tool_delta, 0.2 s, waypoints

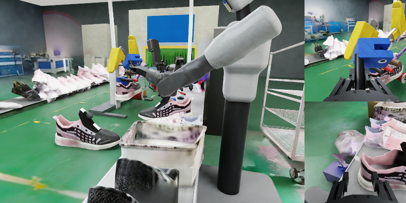R 181 196 1038, 16 26 -95, -99 4 -15, 42. L -87 73 913, -59 -16 79, 79 4 61, 17. Camera 328, 0 25 97, 100 -1 0

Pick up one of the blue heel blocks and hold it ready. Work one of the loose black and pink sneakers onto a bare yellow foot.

R500500500500500500499 L496496501502499496483
